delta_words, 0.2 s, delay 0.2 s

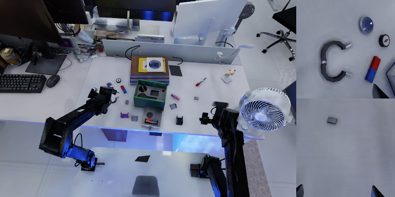R 359 777 369, 9 71 70, 99 -1 -12, 71. L -223 851 513, -9 76 64, 45 -54 71, 83. Camera 932, 2 85 52, 100 -2 0

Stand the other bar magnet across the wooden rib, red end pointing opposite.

R right 1 up 4 away 1 ccw 3 close 1 L right 14 down 13 away 26 tipnear 9 ccw 10 tipright 13 close 1
